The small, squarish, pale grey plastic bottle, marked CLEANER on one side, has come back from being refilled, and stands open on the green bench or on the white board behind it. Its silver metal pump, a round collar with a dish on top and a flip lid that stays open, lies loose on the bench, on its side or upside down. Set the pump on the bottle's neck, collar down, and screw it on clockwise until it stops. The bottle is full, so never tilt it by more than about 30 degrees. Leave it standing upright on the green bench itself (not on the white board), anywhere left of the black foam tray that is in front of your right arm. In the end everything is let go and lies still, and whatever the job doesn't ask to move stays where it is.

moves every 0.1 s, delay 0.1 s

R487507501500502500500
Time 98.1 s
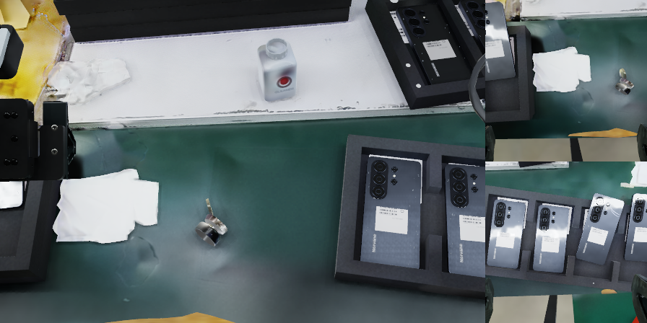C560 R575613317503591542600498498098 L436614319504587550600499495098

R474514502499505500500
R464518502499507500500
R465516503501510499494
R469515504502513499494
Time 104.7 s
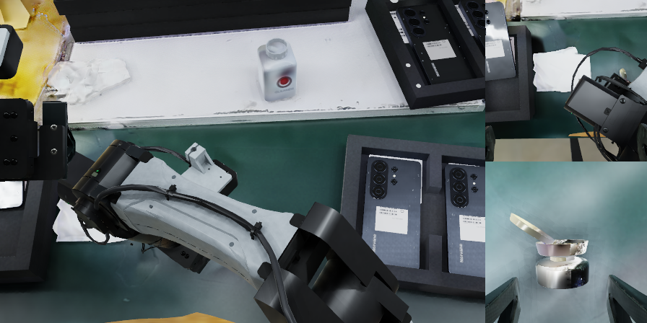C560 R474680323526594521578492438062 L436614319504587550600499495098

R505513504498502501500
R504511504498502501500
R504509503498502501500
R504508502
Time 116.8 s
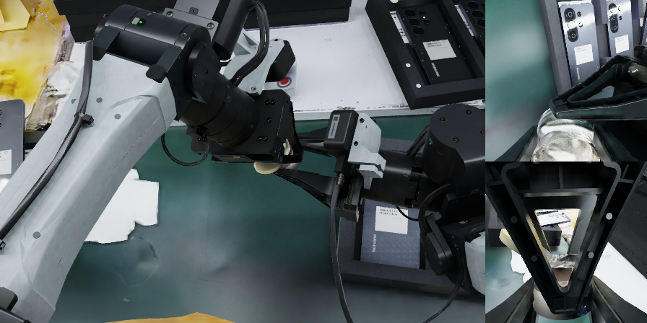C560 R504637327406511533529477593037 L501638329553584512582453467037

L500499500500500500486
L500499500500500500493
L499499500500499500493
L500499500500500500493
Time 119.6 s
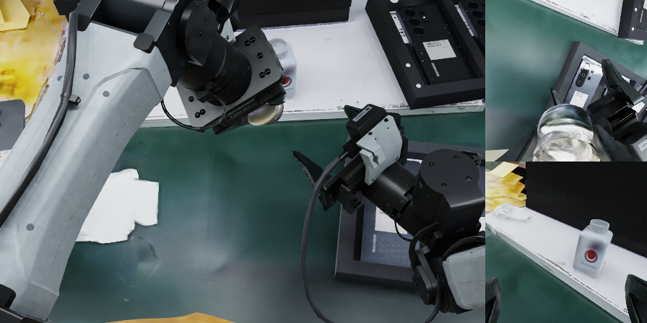C560 R516655345440514578578489562089 L496629339537587532585454527036

R499505533501524505500 L490511514493479504490
R499507532501525505500 L489512513492479504490
R497510532500526505500 L488512514492478505490
R495511527500521505500 L491511514493482504490
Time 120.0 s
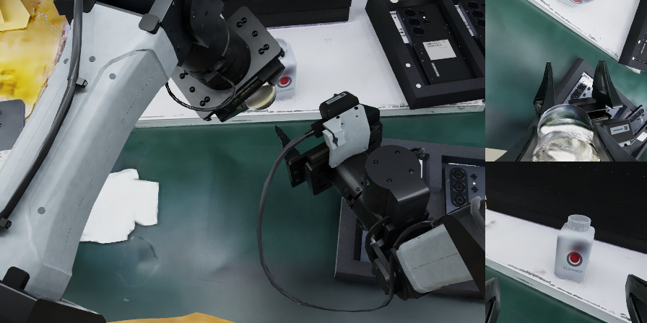C560 R512658355458513590590491543089 L494627343529589535577456546036

R494515524498520505500 L490513513493482505490
R499516523497521504500 L489513510492482505490
R497517525497521504500 L490512512493483505490
R497518515496515502500 L491514509493487504490
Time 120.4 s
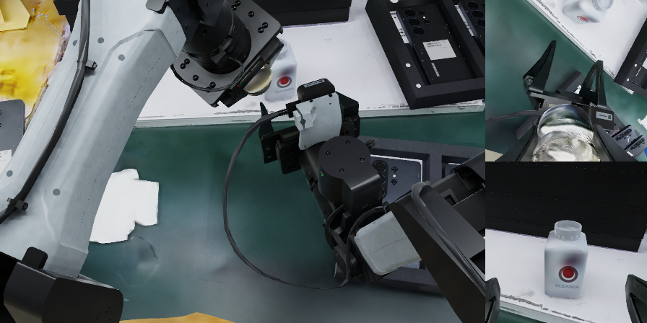C560 R507660364475511596596495526089 L493625346523590537569458559036

R500520511496513502500 L491516507493488505490
R502520510496512501500 L491516507493489505490
R498518511496511502500 L491514508494490505490
R496518508496509501500 L492515508495491504490
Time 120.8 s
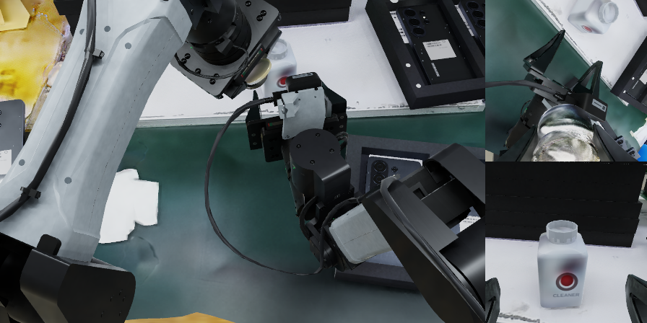C560 R505663369486512598599497514089 L493625347519591537563460567036

R497517506496508501500 L491516506495492505490
R498517506496508501500 L492515507495492505490
R498518506496507501500 L492515508495492504490
R497518505497507501500 L493515508495492504490
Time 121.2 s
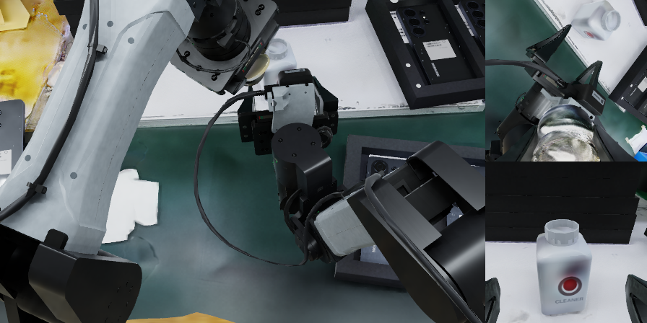C560 R503664371493513599600498508089 L492624348516592537559461571036

R497517503497506500500 L492517506495494505490
R498516501497504500500 L493516506495495505490
R499514499497503500500 L493516506496496505490
R500512499 L494516506496497504490
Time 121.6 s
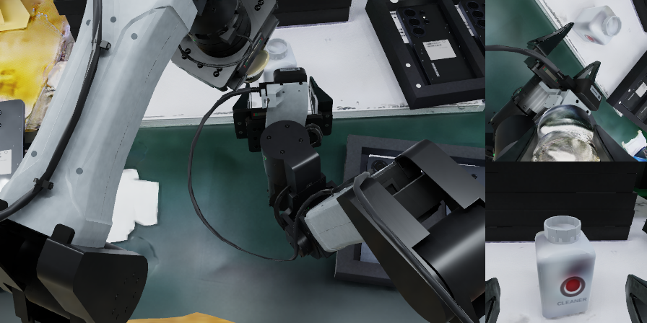C560 R503665373497514599600499503089 L492624348515592536556462574036

R499512499 L494517505496498504490
R498511499 L495515504496498504490
R498510499 L496511503497499503490
R499507499 L497506501
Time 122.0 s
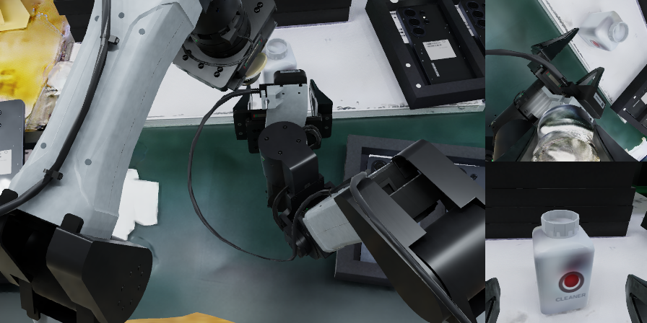C560 R503667373498515599600499502089 L491627349511593534556466576036

R500502500
L499498500
L500498499
L501498499
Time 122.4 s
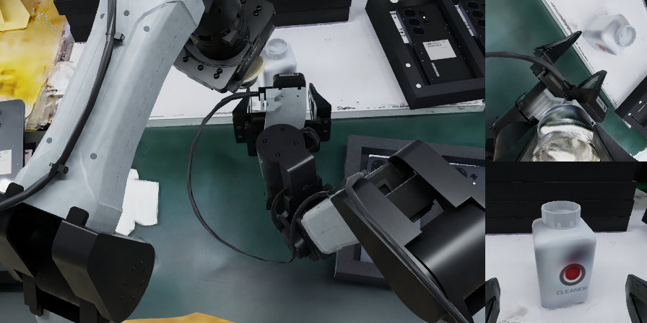C560 R503668373499516599600499502089 L490629350510594532556468576036

L501498499
L501498499
L501498499
L501498499
L501498499
L501498499
R500504509500495500493 L501498499
R500508515500492500493 L501498499
R499510516500491500500 L501498499
R502511516500491499494
R500508515501491499494 L501498499
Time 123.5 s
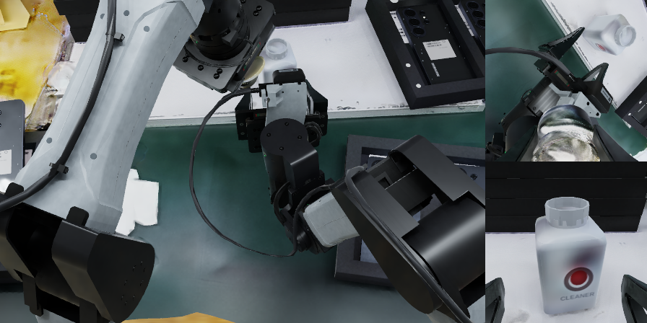C560 R502671376494517598600500507082 L490629350510594532556468576036

R498504514502491500500
R498501510502493500500
R499500508502493500500
R499500508502494500500
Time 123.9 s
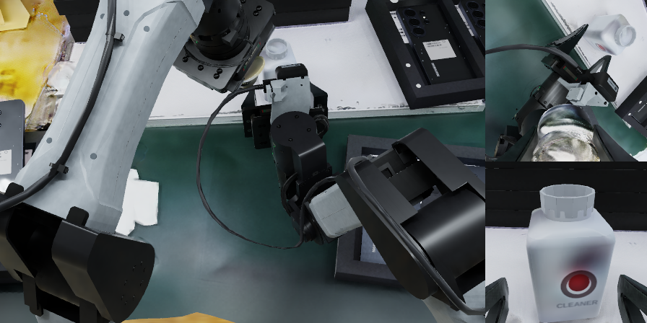C560 R502673379488517598599500513078 L490629350510594532556468576036

R500501510502494500500
R501501508502495500500
R502501507502495499494
R502501506502496499494
